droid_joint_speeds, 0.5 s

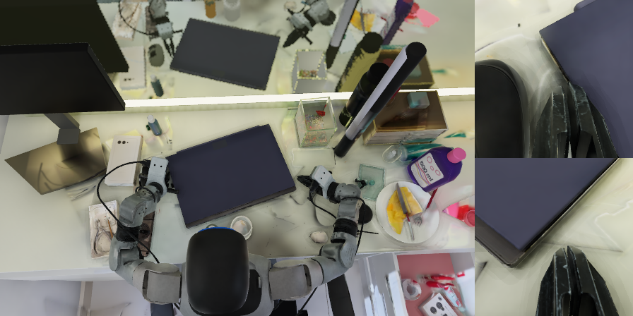R joints -21 -47 0 36 23 -4 74, 309 -234 9, 49 74 -47, 83 -56 -2, 0. L joints -27 47 1 -18 -65 75 18, 337 189 16, 69 -17 -71, -24 -97 -1, 0. Camera -11 -30 1036, 36 -1 -93, -3 -100 -1

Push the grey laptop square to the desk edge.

[0.00, 0.00, 0.00, 0.00, 0.00, 0.00, 0.00, 1.00, 0.00, 0.00, 0.00, 0.00, -0.01, 0.01, 0.01, 1.00]
